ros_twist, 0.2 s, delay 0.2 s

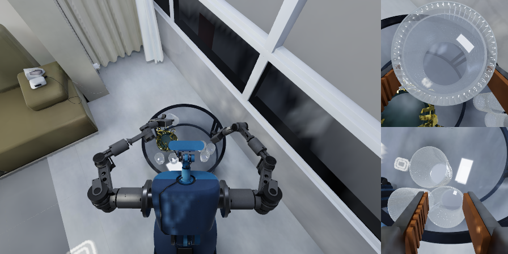R 494 -206 200, 10 41 -91, 74 -64 -21, 27. L 600 144 315, 59 -46 -66, -28 -89 36, 67. Camera -93 0 1500, 47 -2 -88, 1 -100 2

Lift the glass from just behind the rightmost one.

right_twist: {linear: {x: -0.013, y: -0.040, z: -0.096}, angular: {x: -0.36, y: 0.00, z: -0.21}}
right_gripper: {position: 0.027}
left_twist: {linear: {x: 0.024, y: 0.065, z: -0.046}, angular: {x: 0.66, y: 0.34, z: -0.01}}
left_gripper: {position: 0.052}
